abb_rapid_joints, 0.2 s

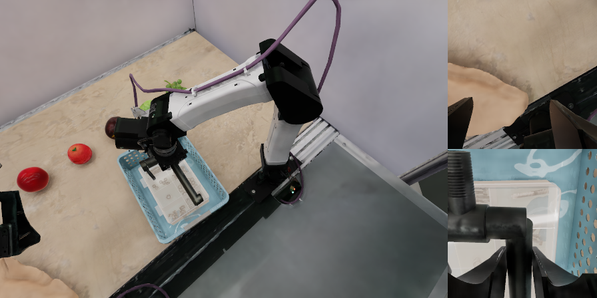R joints 52 91 63 -49 19 56, 212 -86 80, 38 -4 -93, -12 -99 0, 22. L joints -13 67 80 -80 9 21, 200 244 240, 34 -24 -91, -58 -81 -1, 71. Camera -105 -5 689, 36 -32 -88, -66 -75 0
T_ROB_R: MoveAbsJ [51.6,90.7,63.0,-49.5,19.1,56.1], vmax, fine, tool0;
T_ROB_R: g_MoveTo 21.8;
T_ROB_L: MoveAbsJ [-13.3,66.6,79.8,-79.8,8.9,20.9], vmax, fine, tool0;
T_ROB_L: g_MoveTo 71.1;

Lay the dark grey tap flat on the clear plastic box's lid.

T_ROB_R: MoveAbsJ [51.8,91.2,60.9,-48.5,18.8,56.3], vmax, fine, tool0;
T_ROB_R: g_MoveTo 0.0;
